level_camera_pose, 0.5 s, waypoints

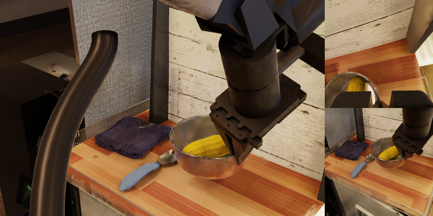R 102 327 499, 26 85 46, 60 23 -76, 3. Camera 408, 0 45 89, 100 0 0
R525582375526585546560523424003

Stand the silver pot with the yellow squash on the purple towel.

R497583399525586545560523423000
